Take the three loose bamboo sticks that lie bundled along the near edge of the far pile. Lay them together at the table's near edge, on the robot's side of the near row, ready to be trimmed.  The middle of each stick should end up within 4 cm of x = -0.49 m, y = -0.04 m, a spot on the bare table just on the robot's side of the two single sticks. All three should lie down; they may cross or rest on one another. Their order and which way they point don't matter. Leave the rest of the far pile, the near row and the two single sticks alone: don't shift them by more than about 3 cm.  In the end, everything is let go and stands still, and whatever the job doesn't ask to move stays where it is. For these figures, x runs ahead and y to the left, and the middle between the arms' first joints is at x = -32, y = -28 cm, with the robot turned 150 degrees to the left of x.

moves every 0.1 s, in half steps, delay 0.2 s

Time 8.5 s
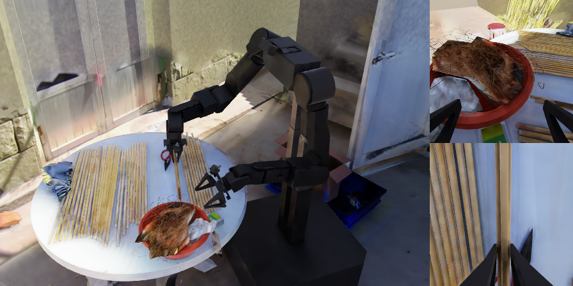C535 R461801648499597474401495486017e504752722 L489776559413537468465499594099e605773592

R574496514e525496549
R578502520504492501500
R583504511499492497500
R588510508499494496500
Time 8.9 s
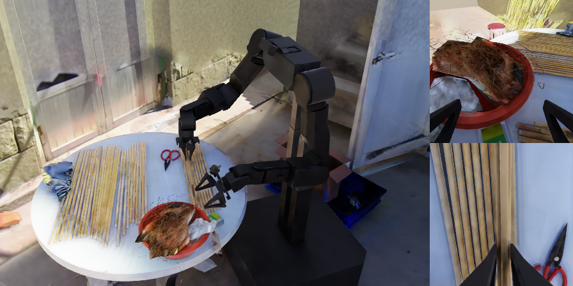C535 R474801652500597474401496485016e511754731 L489776559413537468465499594099e605773592

R583510513501496496500e526494539
R578516513499494497500e519490541
R579524518503490499500
R556522510
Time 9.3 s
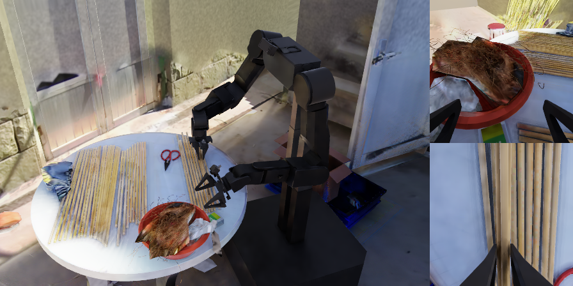C535 R489802655503596473401498484016e518756738 L489776559413537468465499594099e605773592

R549524501
R535528502e511500510
R532528501e505498508
R533528510503494497500
